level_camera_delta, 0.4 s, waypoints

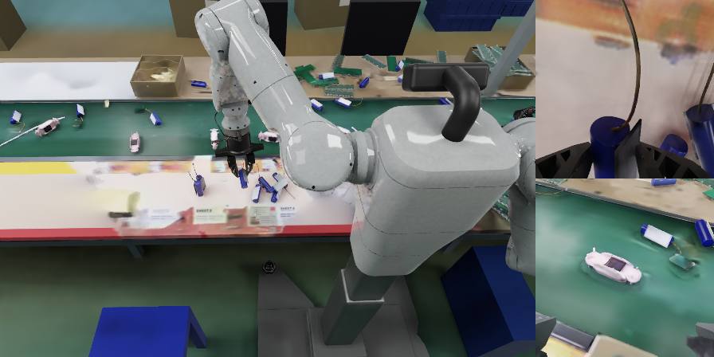R 699 738 783, -29 57 77, 93 -2 37, 79. L -78 834 690, 7 97 -24, 97 -1 23, 22. Camera 886, 0 78 63, 100 0 0

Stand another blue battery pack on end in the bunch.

L453476491532487508478
